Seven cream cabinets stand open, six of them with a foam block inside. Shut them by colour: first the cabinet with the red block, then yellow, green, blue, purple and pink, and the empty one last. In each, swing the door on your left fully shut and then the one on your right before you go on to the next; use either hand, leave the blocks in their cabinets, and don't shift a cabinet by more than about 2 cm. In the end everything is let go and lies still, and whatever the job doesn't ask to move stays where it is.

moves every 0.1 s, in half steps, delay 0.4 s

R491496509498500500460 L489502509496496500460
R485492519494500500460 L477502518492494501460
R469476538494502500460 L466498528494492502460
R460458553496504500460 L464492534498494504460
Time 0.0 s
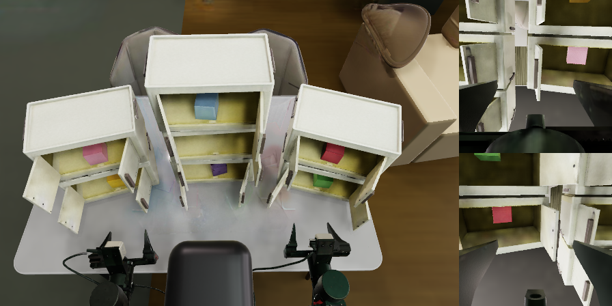C559 R560710314496511599400499496097 L430707306493509599400503493098

R449452573500508500460 L461494535500494504460
R444456582502512500464 L457492535500494506461
R437458596504516500480 L451496535502494506477
R434462608506518500500 L448498532502496506494
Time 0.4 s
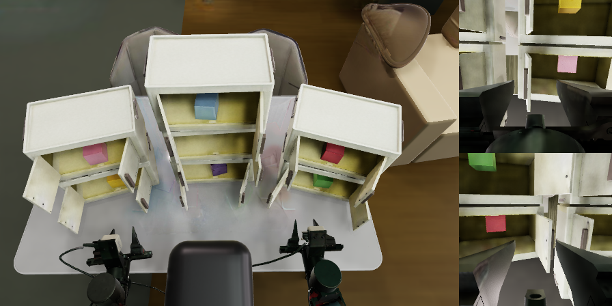C559 R555711319495520598400501495044 L424710310488516598401503487046

R459470601506520500500 L440500528504498504500
R484478589508520501500 L434500525504498504500
R525484566506518500500 L426500519504500506500
R553488548506516500500 L421500512506502506500
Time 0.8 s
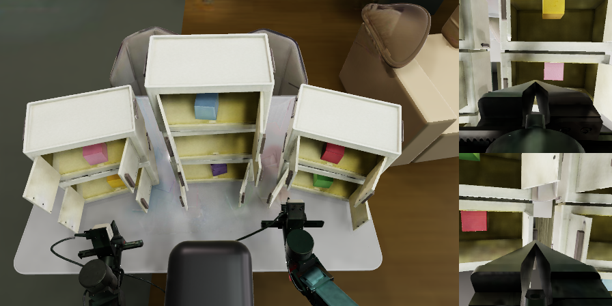C559 R543707335502524597400504501000 L415712315482521596402501481000

R574490535506514500500 L417504506506504506500
R582494530504512498500 L420506502506506506500
R586494538502508498500 L420508498506506506500
R585498546502506498500 L420510496506506506500
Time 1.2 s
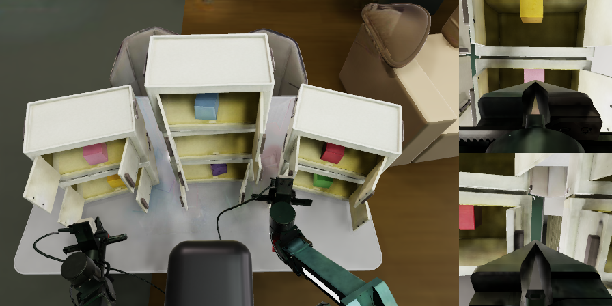C559 R543704350514521597401504513000 L400715319478522595403501477000

R570496555 L420514496506508506500
R560494558502502500500 L422518496506508506500
R541494549 L424524497506510504500
R527496538 L426530499506510504500
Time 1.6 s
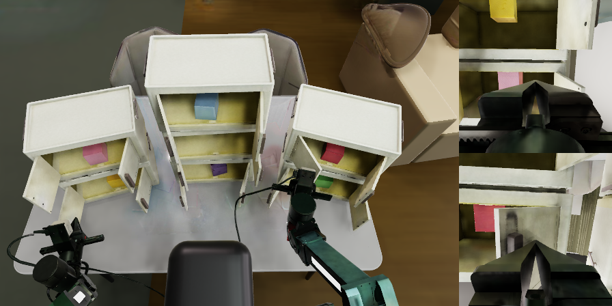C559 R560704356523519595403504523000 L383718318477519595403501477000

R512498523 L433544507506512506500
R505498512 L443556514504514506500
R502498478502500498500 L465558520504514504500
R504500448 L482556523504512504500
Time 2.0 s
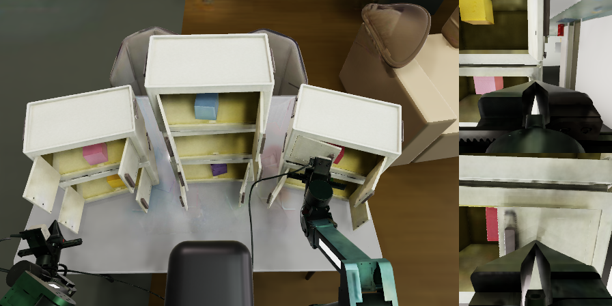C559 R572704365526519595403503526000 L366722318479516597402499479000

R523502407506506498500 L499536516502508504500
R538502382508508499500 L505514508
R557504376510510499500 L506504502
R565504380512508499500 L506506502
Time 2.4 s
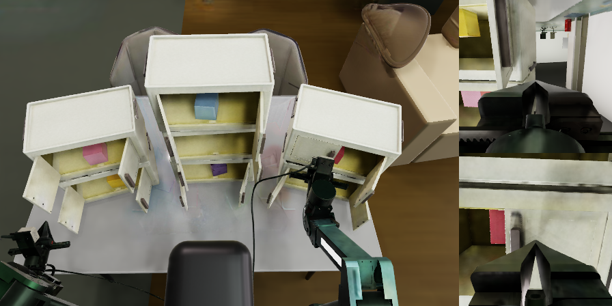C559 R573705363525519595403503525000 L355732320485512598401497485000

R574506393510508497500 L506506502
R577506403510508495500 L506506500
R576502441504508496500 L506506500
R572496475500504498500 L504506500
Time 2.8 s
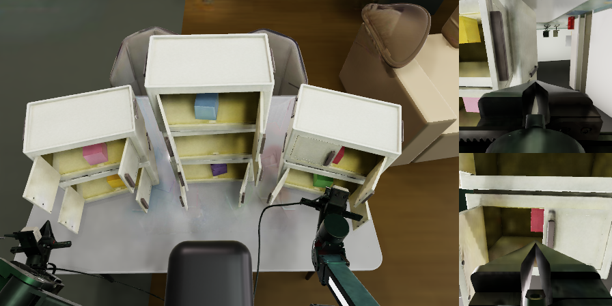C559 R582706340532515593405502532000 L354734322486512598401496487000

R561484514500500500500 L502504500
R549478542500496500500
R519476566500492500500
R495480578500492500500
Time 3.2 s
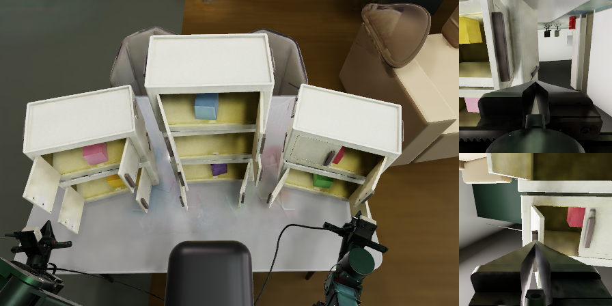C559 R599708323541510591409501541000 L355734322487512599401495488000

R472486582500492500500
R464488582500494500500
R460486585500494500500
R462486590500494500500
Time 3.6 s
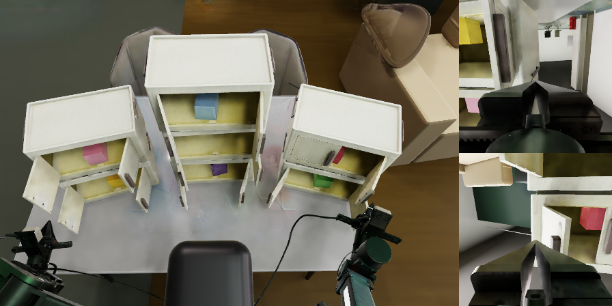C559 R606706331539512591408500539000 L355735322488512599401496488000

R472492580
R479496573500496502500
R488496553
R491496537
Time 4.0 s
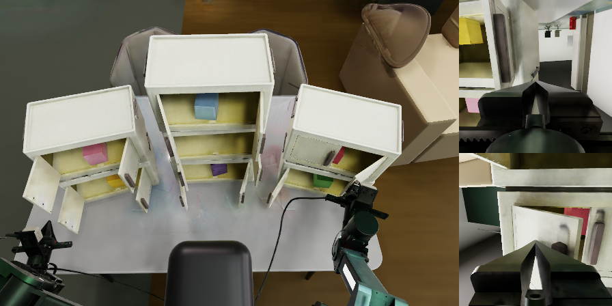C559 R599705347534514593406501535000 L355735322488512599401496488000

R497498520
R499500510
R500500506
R500500506
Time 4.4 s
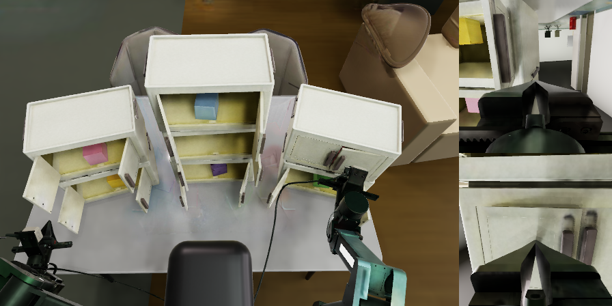C559 R595704359532514594405500532000 L355735322488512599401496488000

R500500506
R500500506
R498500504
hold
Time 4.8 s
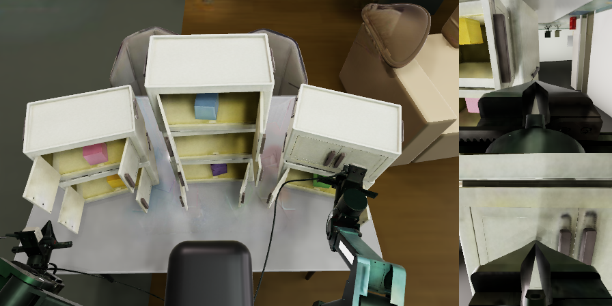C559 R595704360532514594405500532000 L355735322488512599401496488000

hold
R483512483500500506500 L503520512502504500500
R464524463501500512500 L508540525502508502500
R432540445502500522500 L534542534502510504500
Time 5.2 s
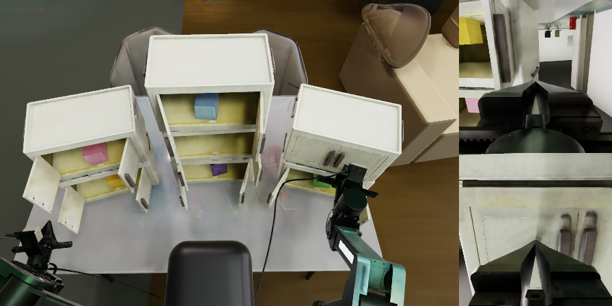C559 R595704361533514594406500533000 L355735322488512599401496488000

R410544438506502528500 L553532538504510506500
R396548443506502532500 L565526539502506506500
R393548448506504534500 L571524539500504504500
R391548452505504536500 L569516549500504502500
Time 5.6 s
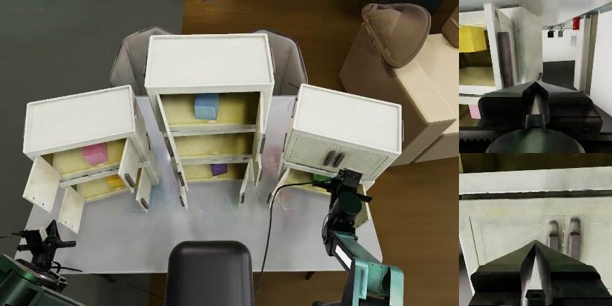C559 R589708356531517594405495532000 L357740325491512599400496491000

R389550454505506536500 L566512557500504502500
R389552458505506538500 L555504570
R390550462505508540500 L547498579
R401548481505510540500 L529494578500498498500
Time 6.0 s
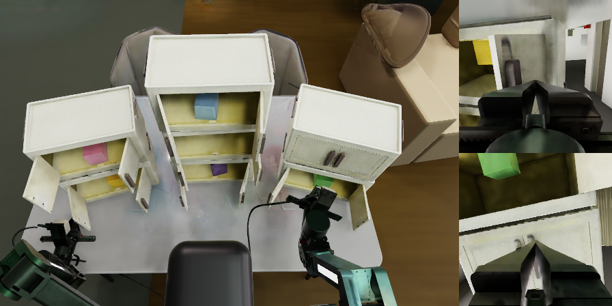C559 R567718346525521594408476530000 L370746333497512599400493498000

R410544500507512541500 L515496573
R432542527507516539500 L502500554
R450538549507520537500 L501502538500498498500
R480532553508520529500 L497504518
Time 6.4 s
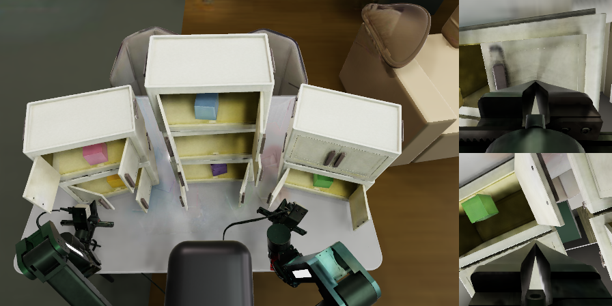C559 R543729340520526595415456530000 L382747347500511599400492501000

R499530544505518520500 L495502508
R510518523503514510500 L515500483494494500500
R510508505500508502500 L533502458490492499500
R510504497 L571498435484492503500
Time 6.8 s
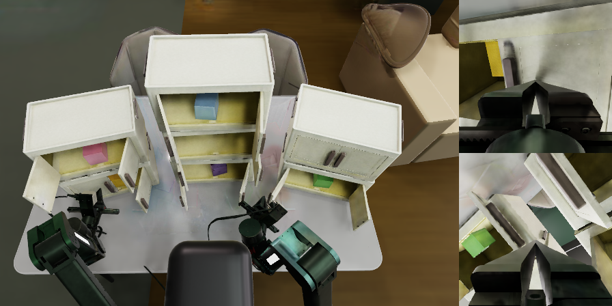C559 R528736347522526594431436534000 L384747356500511599400492501000

R508504497 L592492424481490509500
R508504495 L613488428481492513500
R508502495 L615490432481490513500
R508504495 L614492448483492515500
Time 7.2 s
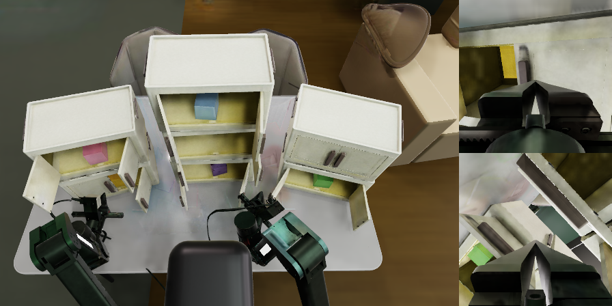C559 R528739352526526593439430536000 L389748350498518598400494499000

R506502498 L611494462487494515500
L591498494495494514500
L571500521501492514500
L535502547507488513500
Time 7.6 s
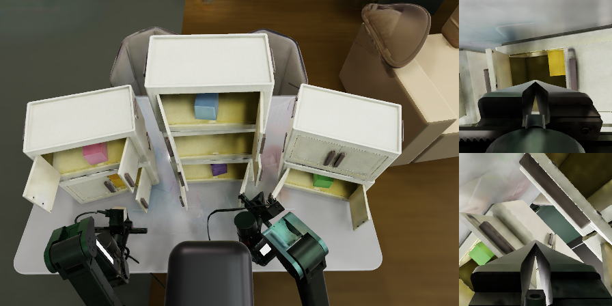C559 R528739352527526593438430537000 L413748336495533594401488498000

L512508559507486511500
L472510558507486511500
L450512555507486511500
L427512547507488509500
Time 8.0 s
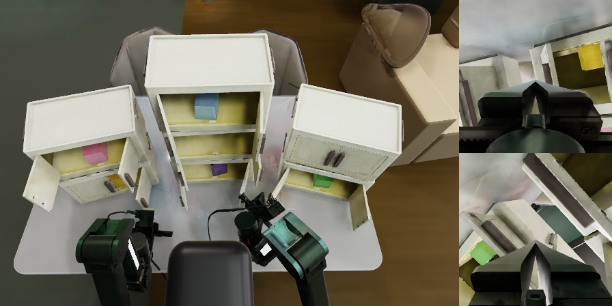C559 R529739352527526593438431537000 L432749337492536593402478500000

L419506544507490509500
L416496548510492505500
L420490554510492503500
L434488551508496501500
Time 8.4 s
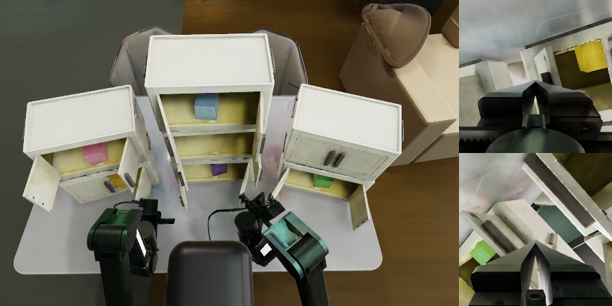C559 R529739352527526593438431538000 L427752348482531593404472491000

L445486546508496501500
L462490533
L474492524
L487496511
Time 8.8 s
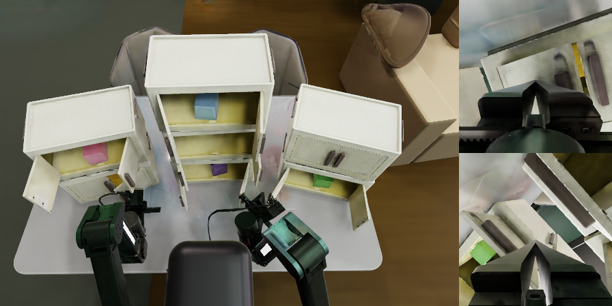C559 R529739352527526593438431538000 L412752357476525594406470484000

L494498504
L494496504
L494494504
L494494504
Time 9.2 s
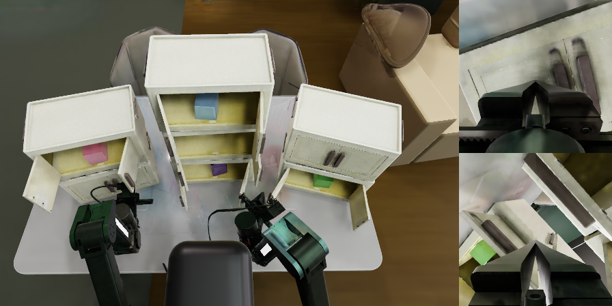C559 R529739352527526593438431538000 L406750363475523594406471483000

L494494504
L494496502
L494496502
L496494502
L498496502
L498496500
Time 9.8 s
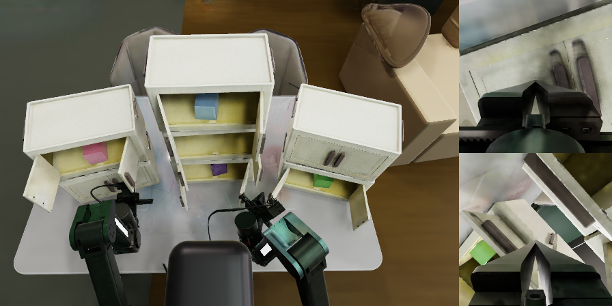C559 R529739352527526593438431538000 L406751364476524594406471483000

L496496500
L498496500
L498496500
L498496500
L498496500
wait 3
R511510515504508504500 L527504492500502506500
R522522530507516511500 L555512484499504510500
R547530521506520506500 L602514471493514514500
R564530507502520500500 L627516461489518517500
R583524490500518494500 L617480458493518514500
R592520480499516490500 L595448461499518508500
R597512489497512488500 L573410465506516496500
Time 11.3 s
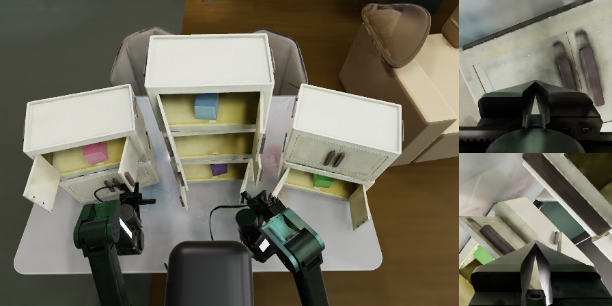C559 R532741355532525591442429539000 L411749362474520594408467482000

R594508503495508488500 L567396465505518488500
R591508524493504487500 L558384470507518484500
R586508538493502485500 L554390476505520484500
R571508549495500488500 L551392484505522484500
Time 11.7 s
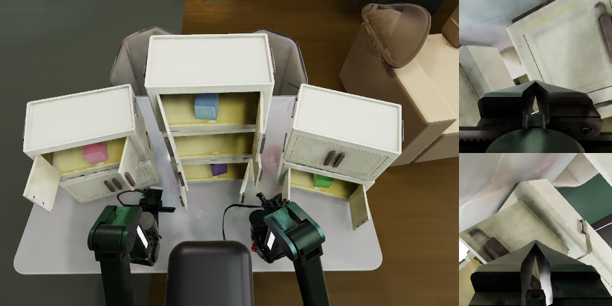C559 R548745353544523587445431546000 L430741355483518597409460491000

R556506554497498490500 L553392490505524484500
R535506547497496492500 L553388494503524486500
R524508534496496494500 L555388494503524488500
R509510517496496498500 L554392496501524492500
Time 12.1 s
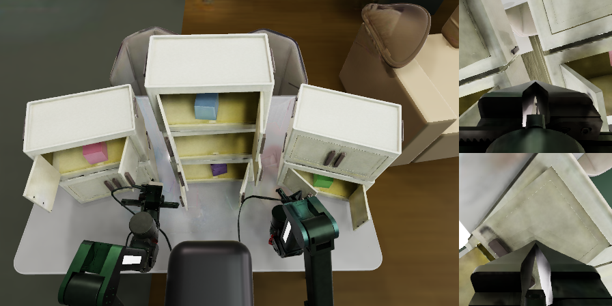C559 R567746358550522584443436551000 L439713351492507599405469494000

R501508508 L554396498501524492500
R504506474492490499500 L546424499496520494500
R508504442486482497500 L540454501494518498500
R537494406484476495500 L528494502490512499500
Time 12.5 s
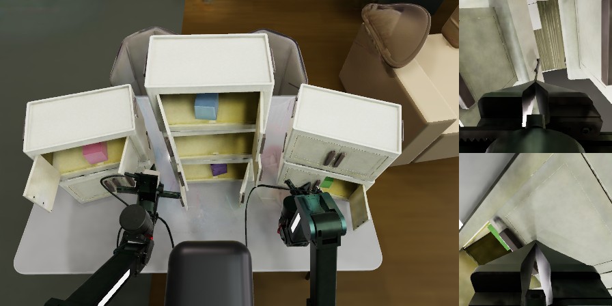C559 R574746366551520583440439552000 L446685350504496600403478503000

R558488390482470495500 L520510501492508501500
R578486389484470493500 L516516501494506502500
R582486395486470493500 L514514501494506502500
R579488403492472493500 L512514501494506502500
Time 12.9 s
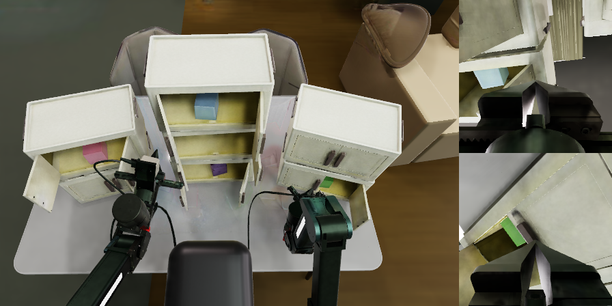C559 R577748357546527585436444552000 L452668350512492599402481510000

R577490409496474494500 L512514501494506502500
R576494423503476492500 L512510501496504500500
R577498433507476490500 L508504501
R574502469509474491500
